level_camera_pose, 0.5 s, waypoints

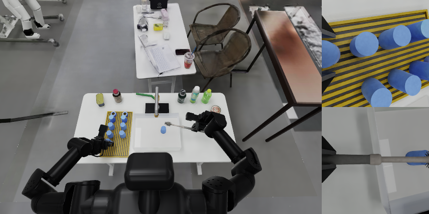R 247 1139 475, -29 96 3, 14 1 99, 15. L -352 1203 396, 10 90 41, 97 1 -26, 54. Camera 1252, 1 87 49, 100 -1 0
R562785369471596503514501599015 L412801349510590541597501474054

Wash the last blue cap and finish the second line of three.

R564784376471596504513500599000 L419785352517586549594502465058
